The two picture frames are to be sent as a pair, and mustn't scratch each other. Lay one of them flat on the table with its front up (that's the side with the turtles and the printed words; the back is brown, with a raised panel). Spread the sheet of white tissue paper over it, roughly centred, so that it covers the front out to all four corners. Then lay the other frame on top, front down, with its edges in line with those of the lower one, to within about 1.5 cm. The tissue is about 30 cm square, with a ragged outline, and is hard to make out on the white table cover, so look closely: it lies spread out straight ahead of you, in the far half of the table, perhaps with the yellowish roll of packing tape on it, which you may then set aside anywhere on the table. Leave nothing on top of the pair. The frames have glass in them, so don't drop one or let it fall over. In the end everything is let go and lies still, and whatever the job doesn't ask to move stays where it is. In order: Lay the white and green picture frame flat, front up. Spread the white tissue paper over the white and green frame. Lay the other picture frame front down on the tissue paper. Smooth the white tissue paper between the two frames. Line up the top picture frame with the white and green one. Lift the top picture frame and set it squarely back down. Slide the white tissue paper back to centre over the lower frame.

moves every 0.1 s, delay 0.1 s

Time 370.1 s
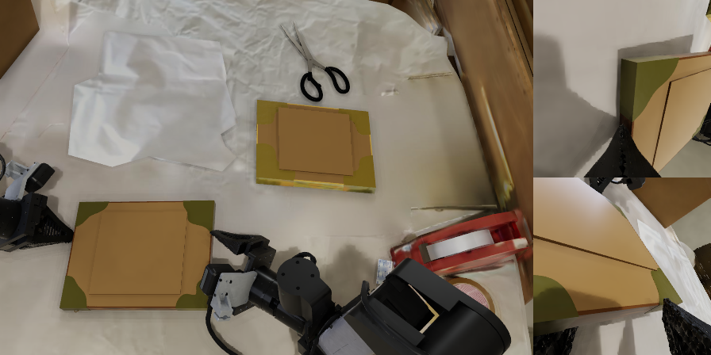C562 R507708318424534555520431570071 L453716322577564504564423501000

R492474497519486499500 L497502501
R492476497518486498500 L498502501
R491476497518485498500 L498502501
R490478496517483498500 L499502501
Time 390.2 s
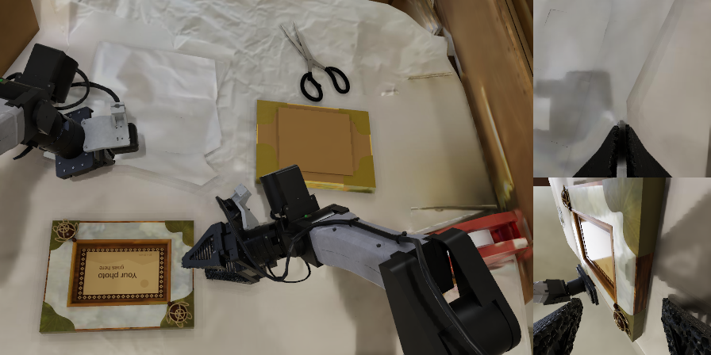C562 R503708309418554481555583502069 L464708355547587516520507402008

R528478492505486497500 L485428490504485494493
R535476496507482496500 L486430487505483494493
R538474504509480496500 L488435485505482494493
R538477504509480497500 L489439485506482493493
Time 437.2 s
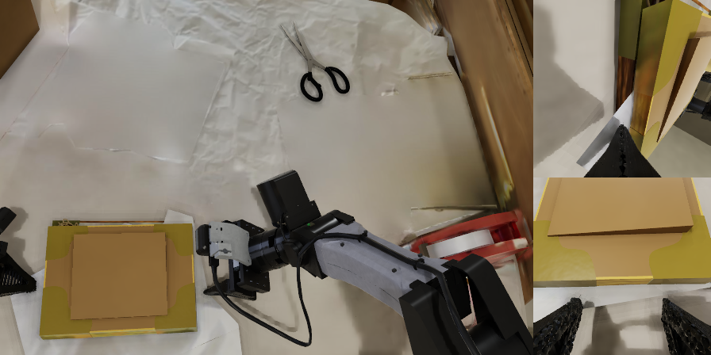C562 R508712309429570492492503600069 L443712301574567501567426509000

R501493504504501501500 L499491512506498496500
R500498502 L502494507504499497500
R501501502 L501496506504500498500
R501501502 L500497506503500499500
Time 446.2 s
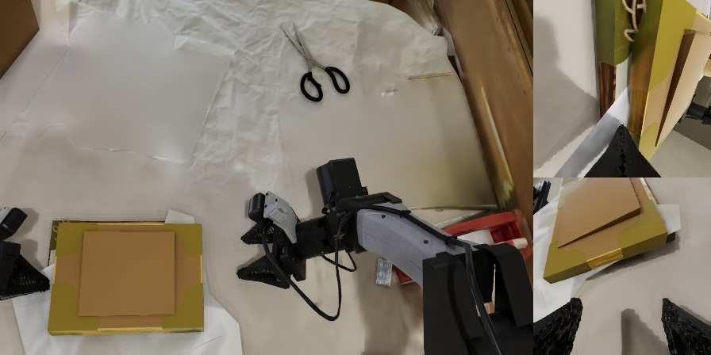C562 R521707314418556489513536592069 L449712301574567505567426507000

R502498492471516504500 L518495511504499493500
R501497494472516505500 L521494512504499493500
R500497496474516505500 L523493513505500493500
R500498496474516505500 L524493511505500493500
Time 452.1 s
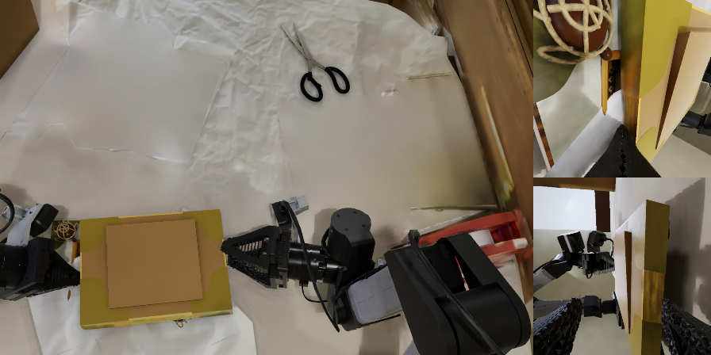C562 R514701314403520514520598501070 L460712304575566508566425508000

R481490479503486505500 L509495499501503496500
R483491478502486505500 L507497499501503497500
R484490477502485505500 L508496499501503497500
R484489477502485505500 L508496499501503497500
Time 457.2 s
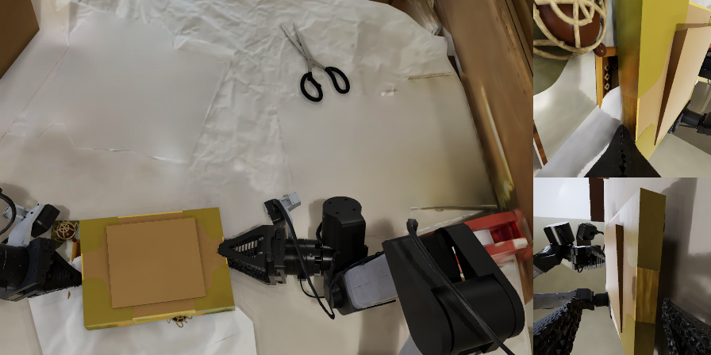C562 R513705314403523505523597505070 L461712303575566507566425508000

R497501502 L512494507502499498500
R498501502 L512494509503499498500
R498502502 L511495510503499498500
R498503502 L512495509503499499500
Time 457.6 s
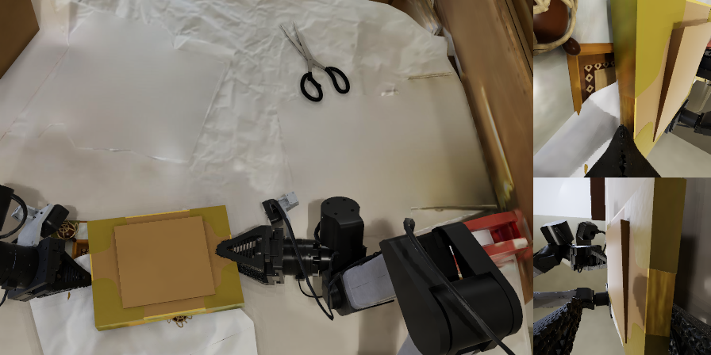C562 R512705314403523505523597505070 L464711303575565506565424508000

R499503502 L508496509
R500503501 L507497509
R500503501 L506497509
R500502500 L504498508
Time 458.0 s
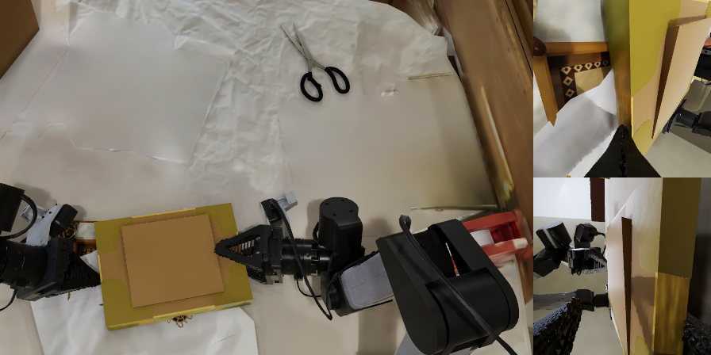C562 R512705315403523506523597505070 L467711303576565506564424508000

R501502500 L501500507502499501500
L496502507501498502500
L494503506501498503500
L493504506501498503500
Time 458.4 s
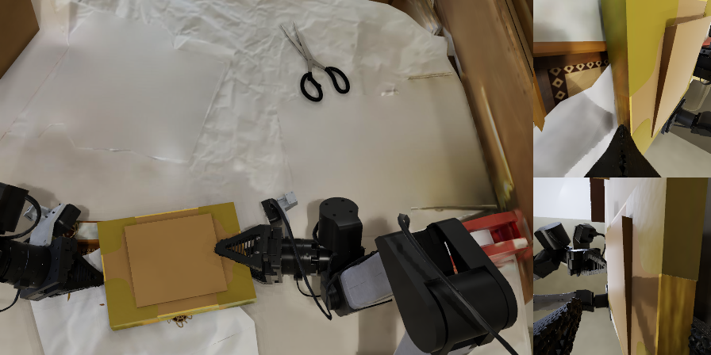C562 R512705315403523506523597505070 L468710303576564506564424508000

L493504506501498503500
L494504505501498503500
L494504505501498503500
L494504505501498503500
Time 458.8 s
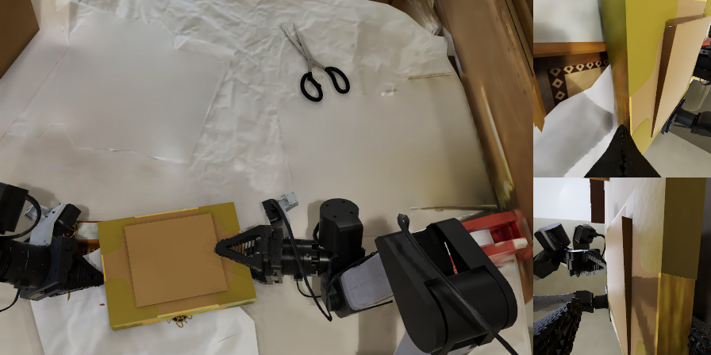C562 R512705315403523507523597505070 L468710303576565506564424508000

L495503504501498503500
L496503503
L497502503
L498501502
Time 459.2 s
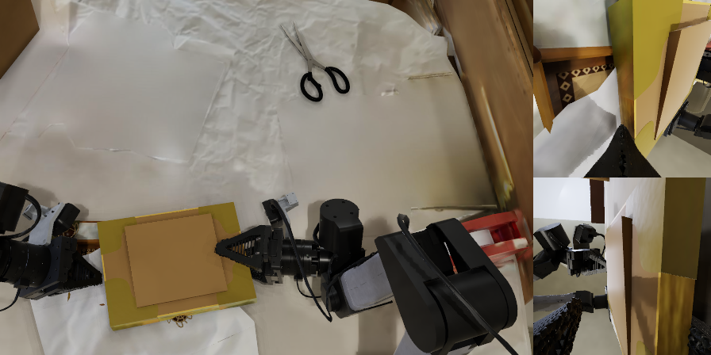C562 R512705315403523507523597505070 L468711304575566507566425508000

L498500502
hold
hold
hold
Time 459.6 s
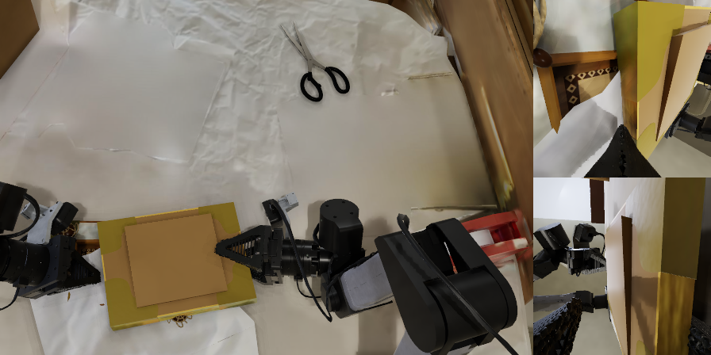C562 R512705315403523507523597505070 L467711304574567508566426508000

hold
R500499500501500499460 L498498496499501500500
R501497501502500499460 L496496493497502500500
R501495500501499499460 L491490491497502500500
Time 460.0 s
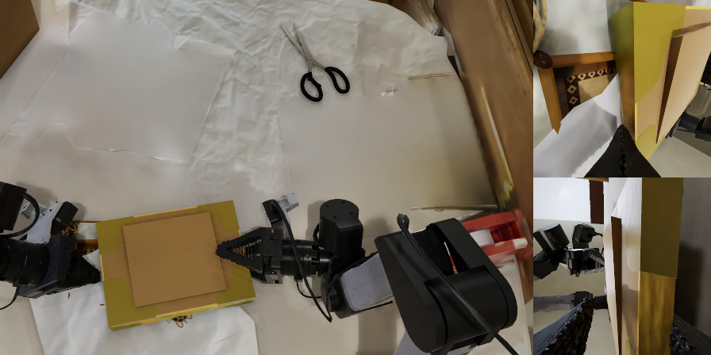C562 R512706315403523507524597505041 L467711305574567508566425507000

R501492500501499500469 L487484488497503500500
R501486501501499500478 L485480486500506502500
R502488500500500499480 L485477487503508502500
R502488501500501498482 L488482487508512504500
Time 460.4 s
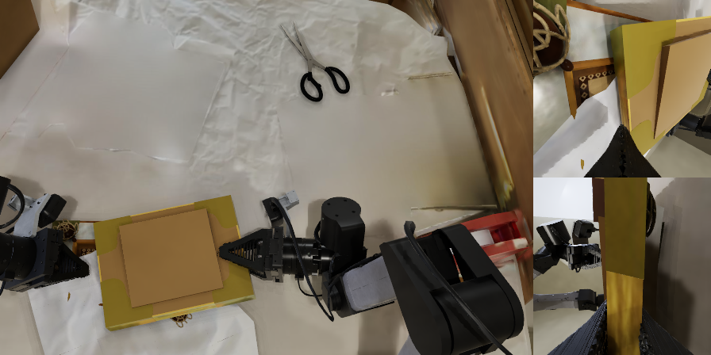C562 R512703315403521506522597505018 L462707306573568509568427504000

R502488501500501498483 L490488487510514506500
R502487503501501498483 L493495487512516508500
R501486504 L493497489513517510500
R501485504 L493498489514518510500
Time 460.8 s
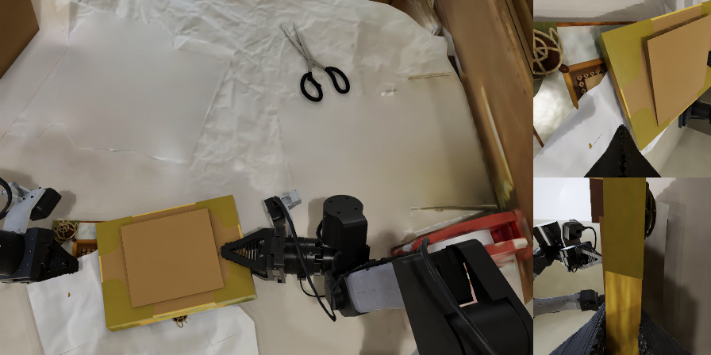C562 R512701314403524506524597503018 L459703306571570510571431486000

R501483504502500501490 L494497489515518510500
R501475505 L495497489515519510500
R502468507502500503490 L495497489515519511500
R505460513503504505490 L495498489515519511500
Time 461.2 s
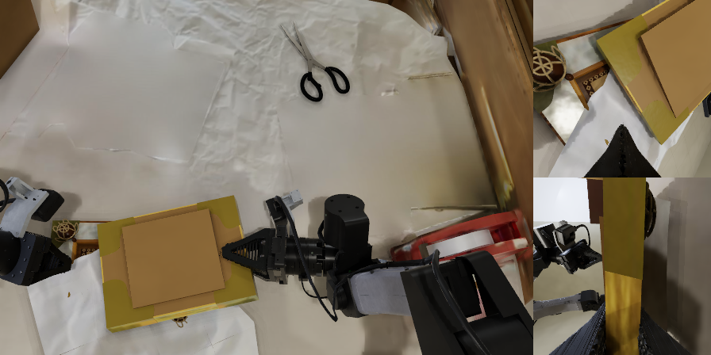C562 R512699313403525507525597501017 L457702306566574512573442464000

R508457519503507506490 L496498489515519511500
R516458528504513507490 L497498489515519511500
R520459534505516507490 L497499488515519511500
R515465527506512506490 L498500488510515508500
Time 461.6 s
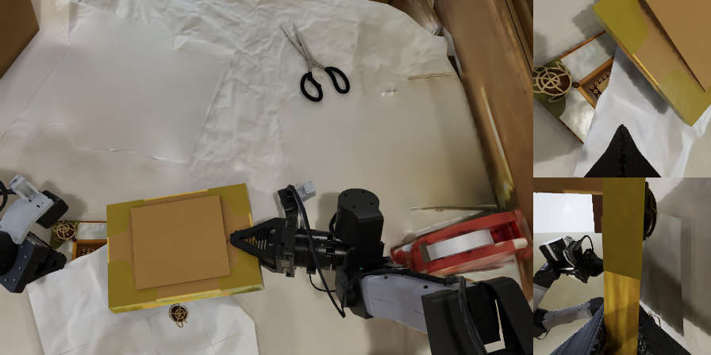C562 R516693318404523515523597496017 L455701307560578516570457443000

R515468525507512506490 L498502487508513507500
R514470523508511506490 L499504486506512507500
R516471524508512506490 L499504485506512507500
R514472521509510505490 L500505484504510506500
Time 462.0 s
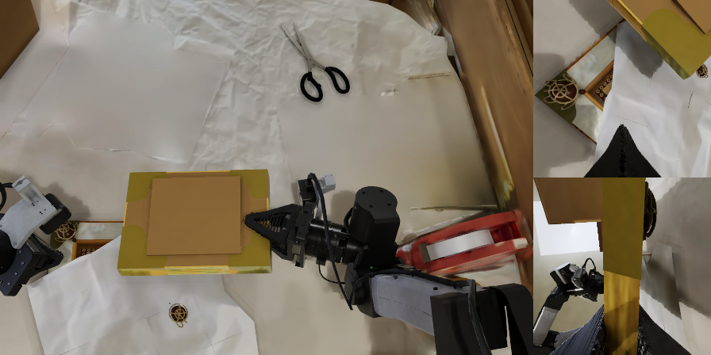C562 R521691325406522528520598490017 L454700308557580519565470430000

R512473517509508504490 L499506484503509506500
R510475515509507504490 L499507483502509505500
R510475514509506504490 L499507483502509505500
R509475513510505503490 L500507482501508505500
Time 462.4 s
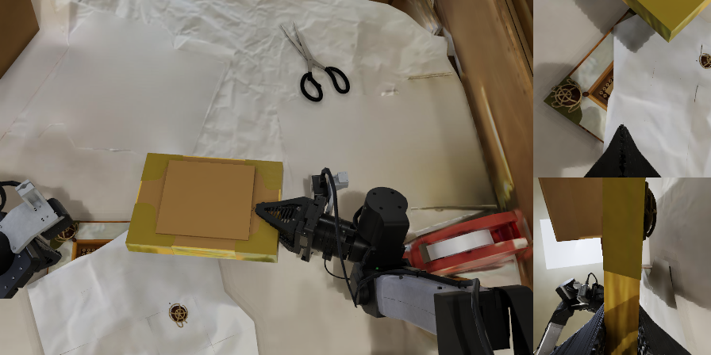C562 R524690329409521536517598487017 L453699308555581521561479423000

R509476513510505503490 L500508482501508505500
R508477512510505503490 L500507482502509505500
R508477511510504502490 L499507483503510506500
R507478509510503502490 L500507483502508505500
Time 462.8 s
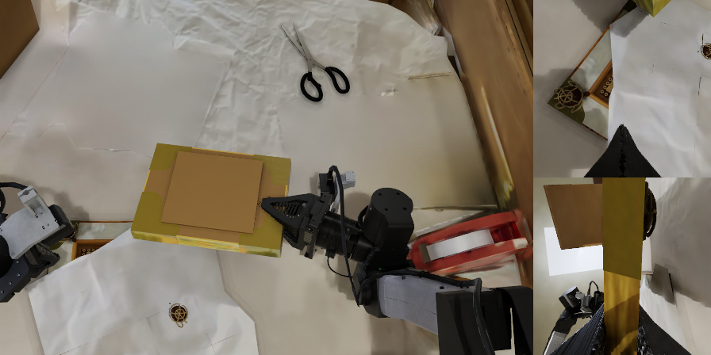C562 R526689331411520540515598486017 L452699307553581523556486418000

R505479508510502502490 L501507483500506504500
R503478507510501502490 L502508483498504502500
R502478506510500502490 L502507485497503502500
R502479506510500502490 L502508485497503501500
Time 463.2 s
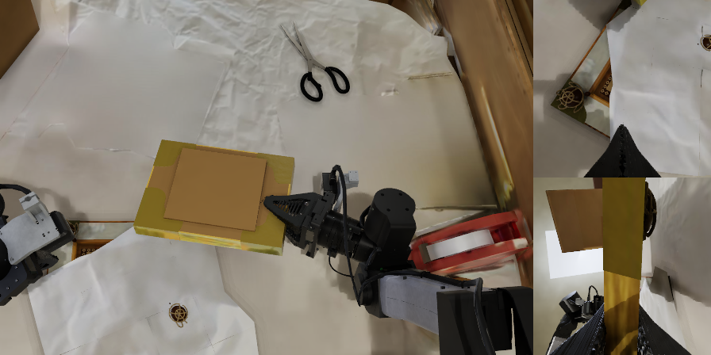C562 R527689332411520542515598485017 L452698307552582524553491415000

R502479506510500502490 L502507486497502501500
R502480505510500502490 L502507486496502501500
R501482503508500501490 L501506489497502501500
R500485502506499501490 L500504492497501501500
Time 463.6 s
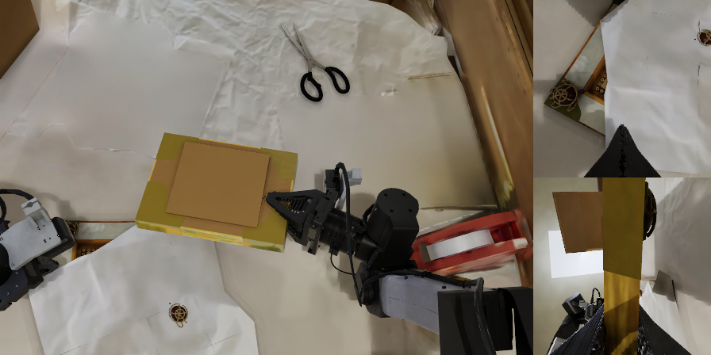C562 R528687333412518544514598489017 L452699305552582523551491415000

R499490501504499501490 L500503494
R499495501 L500501496
R499498500
hold
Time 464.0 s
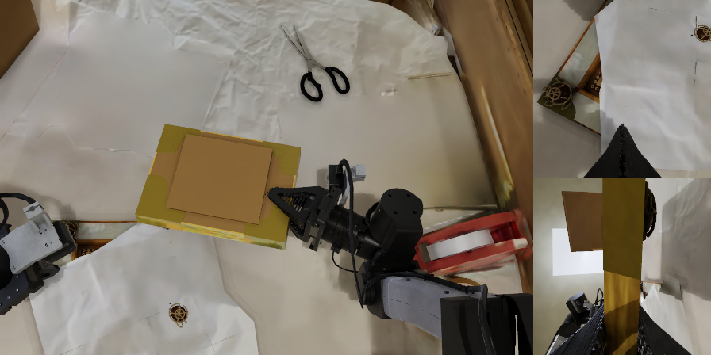C562 R528684333412515545513599494017 L453700304552583521550490414000

hold
hold
hold
hold
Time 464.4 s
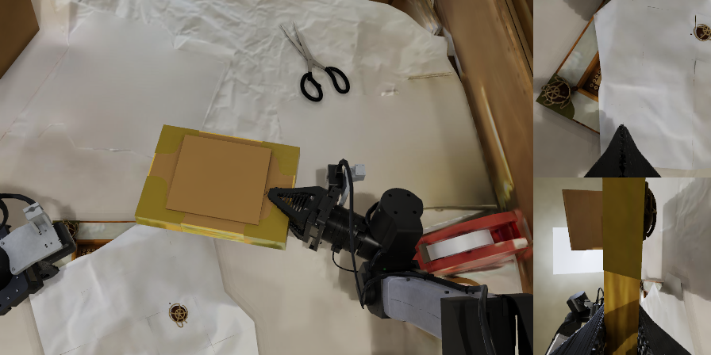C562 R527684333411515544513599494017 L453700303552583521550490414000

hold
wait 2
L500502506501499499540
L501504511503498499540
L501511516503497499535
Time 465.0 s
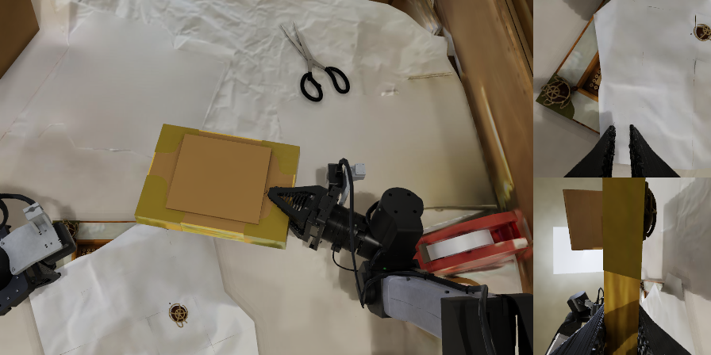C562 R527683333411514544513599494017 L453700303552583521550490414027

L502517523503495499511
L502514523503496499506
L502515522503496499500
L502514521504496499500
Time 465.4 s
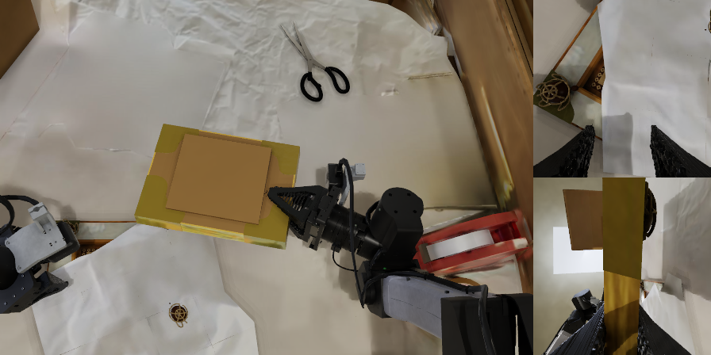C562 R527683333411514544513599494017 L453704305551583521552489415050

L501516519503496499500
L501515516503497499500
L501512514503498499500
L501510513503498499500
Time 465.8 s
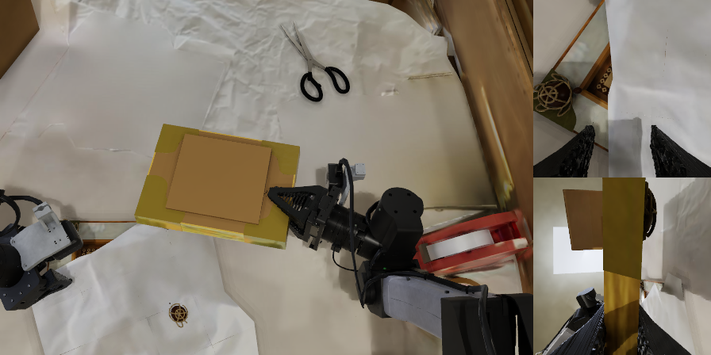C562 R527683333411514544513599494017 L453709307550584522554489416050

L501508512502498499500
L501508510
L500509509
L500509508
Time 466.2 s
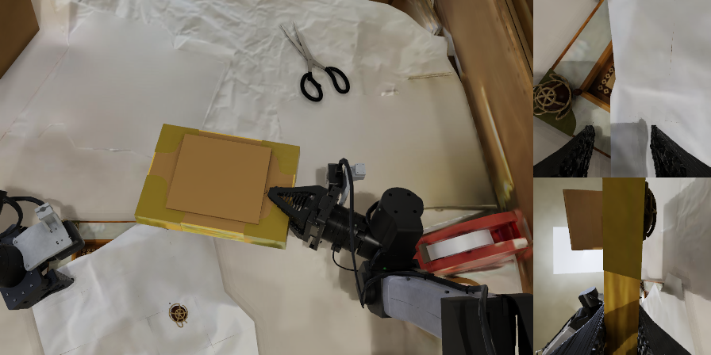C562 R527683333411514544513599494017 L453711308551583522554490416050

L500508508501498499500
L500507507
L500507507
L500507506
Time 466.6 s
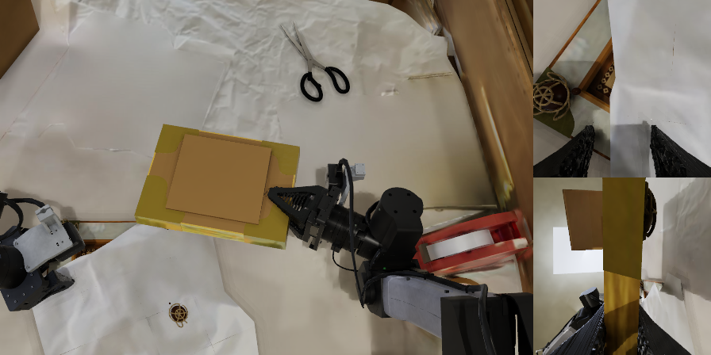C562 R527683333411514544513599494017 L453712308551583523554490416050

L500507506
L500507506
L500507506
L500507506
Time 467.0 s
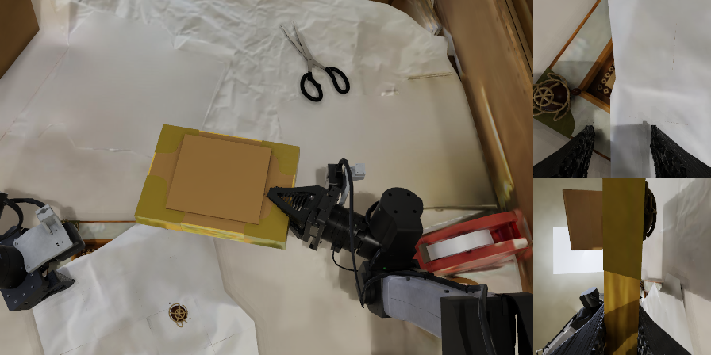C562 R527683333411514544513599494017 L453712308551583523554490416050

L500506505
L500505503
L500505502
L500505501
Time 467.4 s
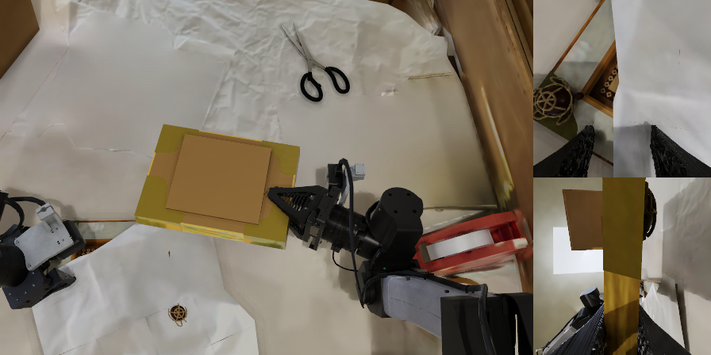C562 R527683333411514544513599494017 L453712309551583524554491417050

L500505501
L500505501
L500505501
L499505501
L499505501
L499505501
L500505501
L500507501499500500460
L500508502499500500460
L500509498497500500469
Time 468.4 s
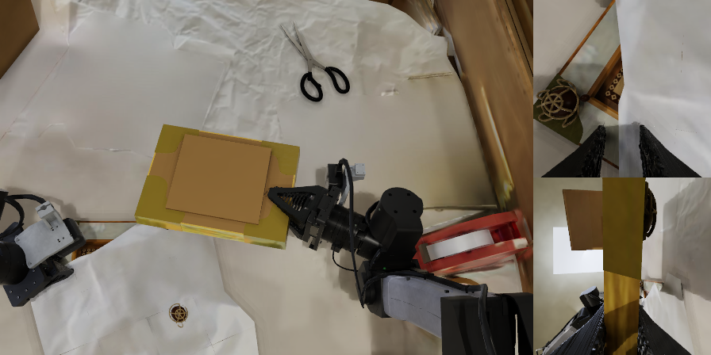C562 R527683333411514544513599494017 L453712310551582526555492417021

L500508494496500500490
L500508494496500500493
L499508494496500500493
L499508493495500500493
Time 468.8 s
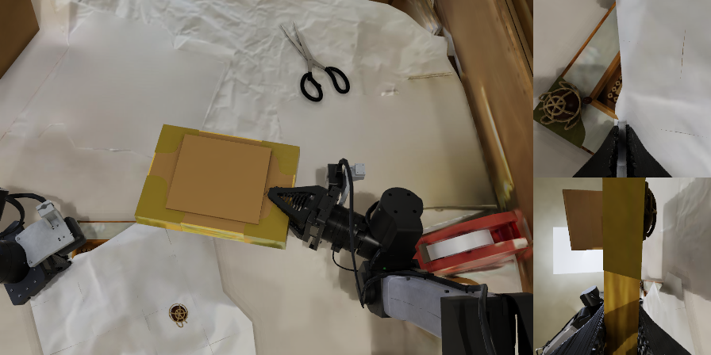C562 R527683333411514544513599494017 L453712311551582527555493417008

L499508493495500500493
L500507492495501501493
L500505492494502501493
L499500493493503501493
L498494495493504501493
L498487500495507501493
L498480505496508500493
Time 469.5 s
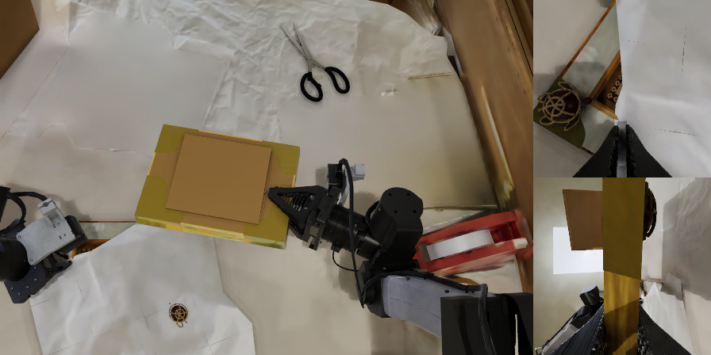C562 R527683333411514544513599494017 L453712311551583524554491416008

L499477514498511499493
L501476519500513498493
L501481523500516497493
L501486523500518497493
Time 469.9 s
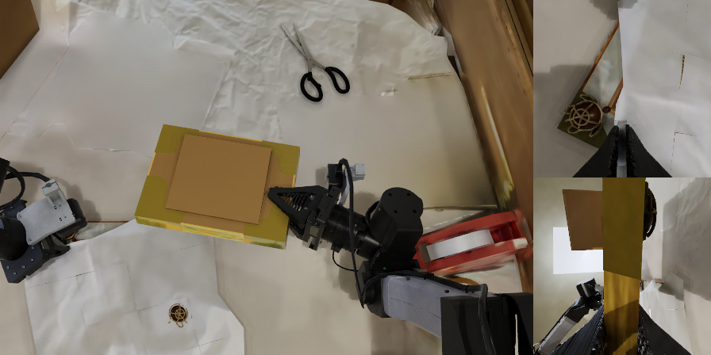C562 R527683333411514544513599494017 L452708317550584518547491412008

L501489524499518497493
L502489522499517497493
L503488516499514497493
L502488511499512497493
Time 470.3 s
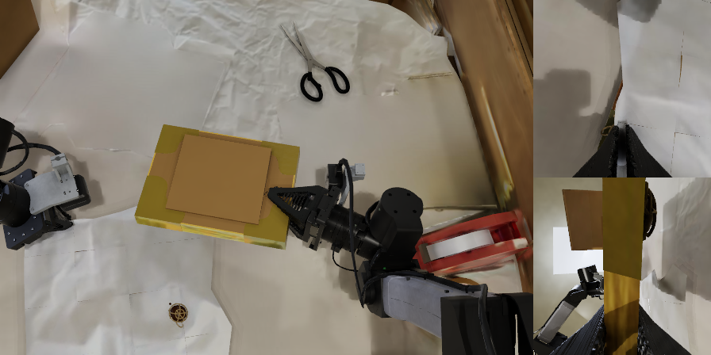C562 R527684333411515544513599494017 L452708327552585511535491407008

L502489508499509496493
L501490508499508496493
L501490507499506496493
L502489505499505496493
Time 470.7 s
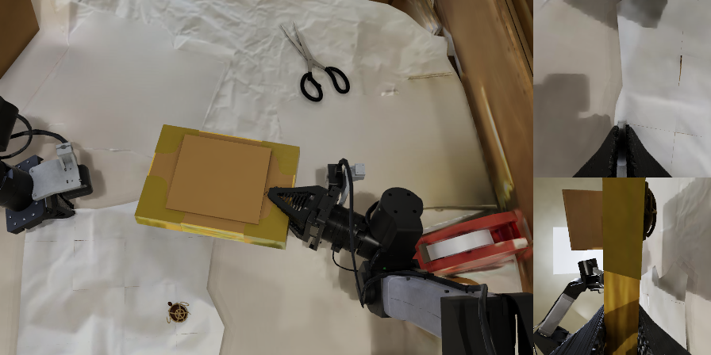C562 R527684333411515544513599494017 L452708331553585507527491404008

L502489505499504496493
L502489505499503496493
L502489507499503496493
L501489505499502496493
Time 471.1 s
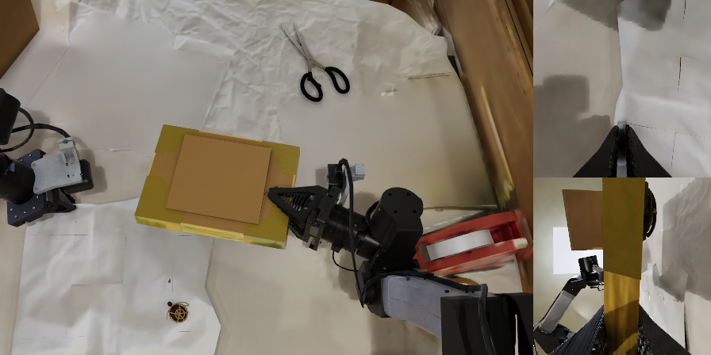C562 R527684333411515544513599494017 L452708333553585506525491404008

L501489503499502497493
L501489500499502497493
L502489500499501497493
L502490500499501496493
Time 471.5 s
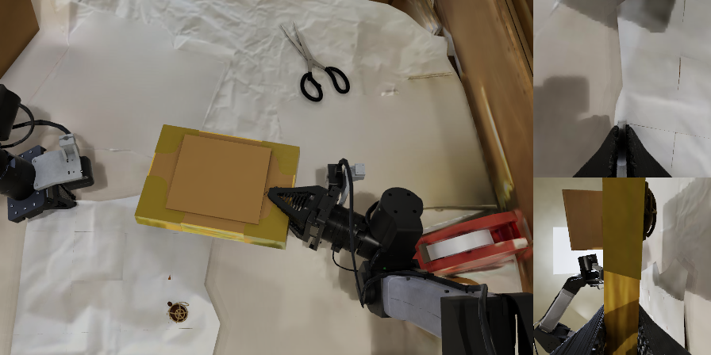C562 R527684333411515544513599494017 L452708334553585506524492403008

L502490500499501496493
L501491500499501497493
L501494499
L501498498
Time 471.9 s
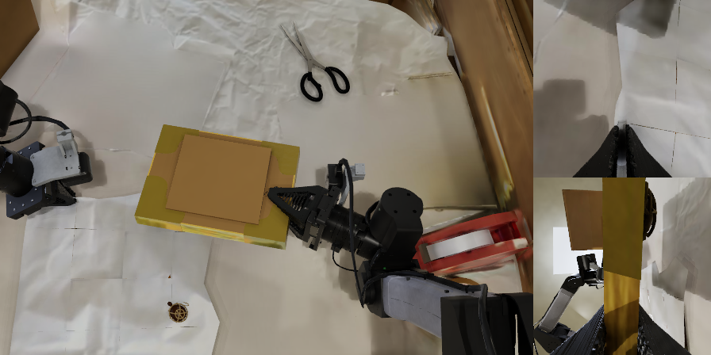C562 R527684333411515544513599494017 L453706335555583506524491403008

L501500498
hold
hold
hold
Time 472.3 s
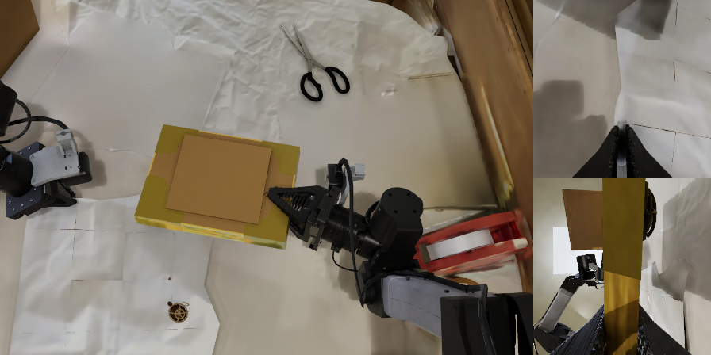C562 R527684333411515544513599494017 L453705334556583504523490403008

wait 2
L500501502
L500503504
L502506506501499500493
L503507507
L503505508
L504506509503498500493
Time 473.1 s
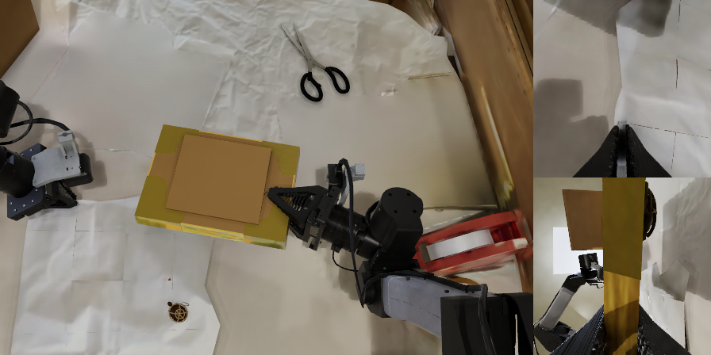C562 R527684333411515544513599494017 L453707334556583503523488403008

L505506510503498500493
L505506510503498500493
L505507508
L504506507
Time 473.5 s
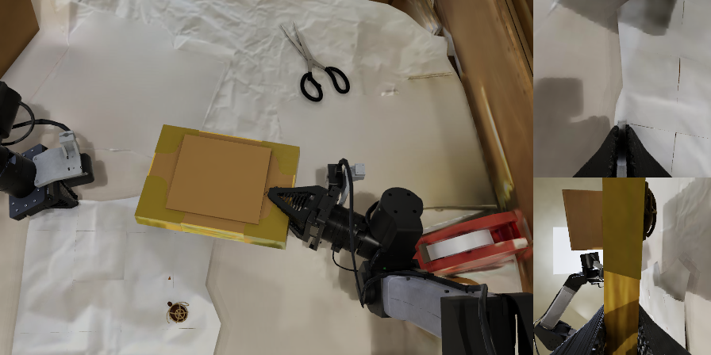C562 R527684333411515544513599494017 L453709335556583503524487404008

L504504506
L504504505
L503504504
L503504503
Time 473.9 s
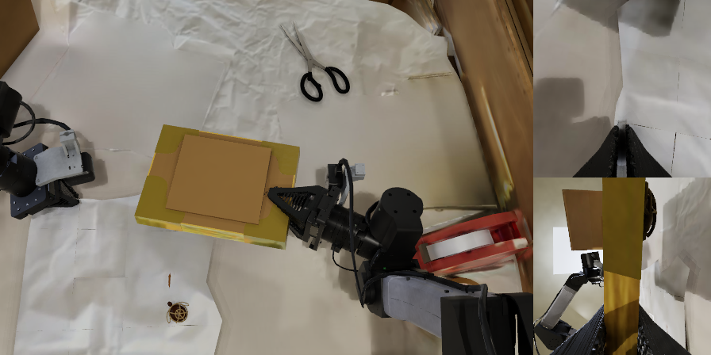C562 R527684333411515544513599494017 L453709336556583504525488404008

L503504503
L503504503
L503504501
L503504500
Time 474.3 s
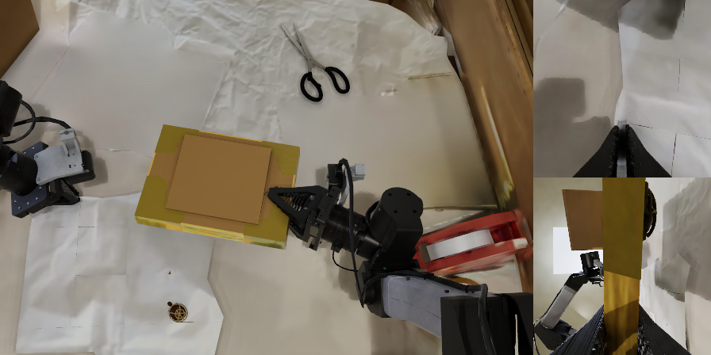C562 R527684333411515544513599494017 L453709337556583506525489404008

L502503499
hold
hold
hold
